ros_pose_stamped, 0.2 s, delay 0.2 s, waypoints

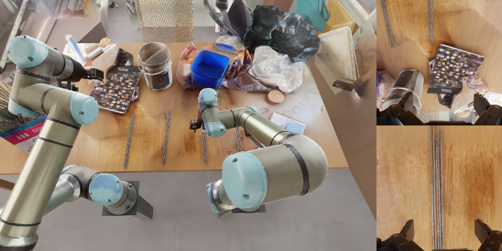R 326 -110 57, 0 0 -100, 0 100 0, 87. L 378 355 423, 50 -3 -87, 1 100 -3, 88. Camera -174 -16 1038, 48 -1 -88, -2 -100 0
right_pose: {position: {x: 0.3257, y: -0.1099, z: 0.0569}, orientation: {x: 0.001, y: -1.000, z: -0.001, w: 0.002}}
right_gripper: {position: 0.0873}
left_pose: {position: {x: 0.3780, y: 0.3554, z: 0.4233}, orientation: {x: 0.002, y: 0.966, z: -0.016, w: 0.257}}
left_gripper: {position: 0.0876}

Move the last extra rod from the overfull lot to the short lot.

right_pose: {position: {x: 0.3541, y: -0.1336, z: 0.0915}, orientation: {x: 0.001, y: -1.000, z: -0.001, w: 0.001}}
